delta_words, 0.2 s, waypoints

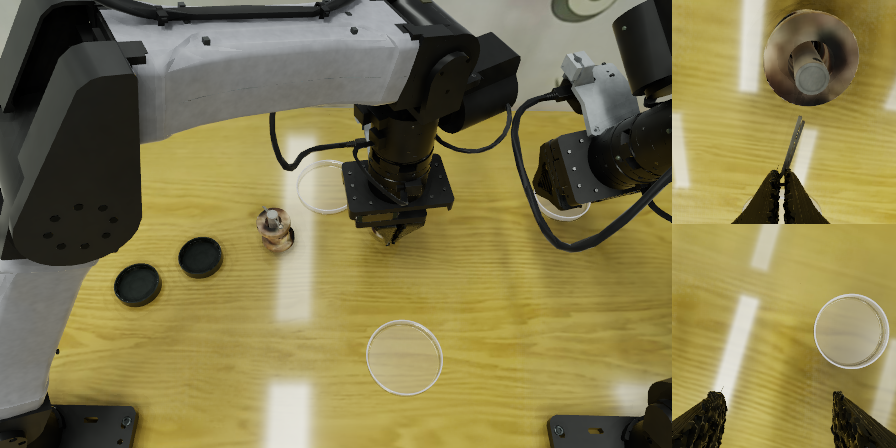R 244 441 337, -12 90 42, 96 0 26, 53. L 58 489 299, 0 100 -6, 99 1 12, 5. Camera 564, 0 84 54, 100 0 0

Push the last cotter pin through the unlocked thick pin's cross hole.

R right 0 tipaway 0 open 1 L left 2 down 3 away 4 cw 2 tipleft 1 close 5
